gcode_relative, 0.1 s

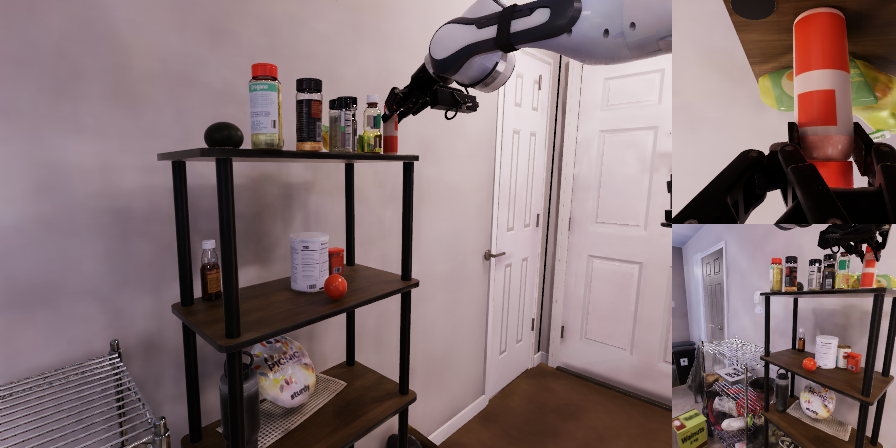R 785 -229 445, 84 -2 -54, 4 100 2, 39. Camera 116 539 308, 75 -64 -14, -65 -76 -1

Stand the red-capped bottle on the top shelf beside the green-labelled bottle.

G91 G1 X0.0 Y0.0 Z0.0 A0.0 B0.0 C0.0 S0.0
